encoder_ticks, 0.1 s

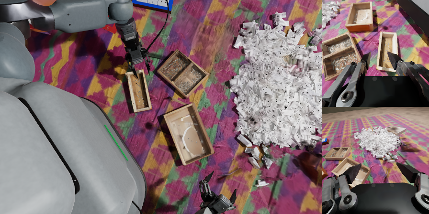R joints -121 53 45 115 30 -5 -11, 296 -333 230, 77 22 -60, 28 -96 1, 101. L joints 58 -47 0 -73 4 -24 71, 270 182 90, -18 -71 -68, -97 25 -1, 48. Camera 206 -47 1233, 4 6 -100, 83 -55 0
677,2655,2558,3352,2388,1994,1925,101,2707,1510,2052,1222,2095,1775,2861,48

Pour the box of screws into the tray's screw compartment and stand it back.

677,2655,2558,3352,2388,1994,1925,101,2662,1504,2100,1253,2101,1751,2874,48
